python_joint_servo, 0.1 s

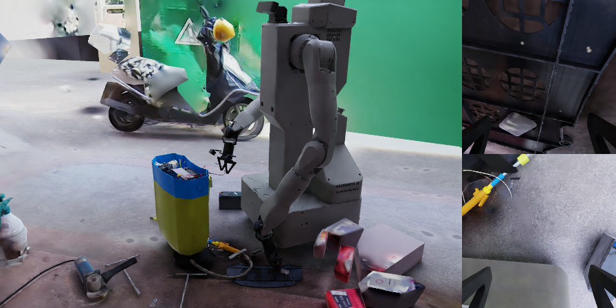R joints 25 -40 24 113 -72 -42 -38, 290 -202 321, 26 18 -95, 2 -98 -19, 89. L joints 7 26 -60 -46 61 49 -25, 206 318 23, -27 27 -92, -27 -94 -19, 88. Camera 942 1776 1176, -31 -89 -34, -94 33 0
right.servo_j([0.440, -0.694, 0.410, 1.967, -1.259, -0.725, -0.665])
right.gripper.move(0.089)
left.servo_j([0.119, 0.454, -1.053, -0.804, 1.062, 0.858, -0.432])
left.gripper.move(0.088)

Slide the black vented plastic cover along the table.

left.servo_j([0.137, 0.497, -1.094, -0.805, 1.014, 0.838, -0.375])
left.gripper.move(0.089)
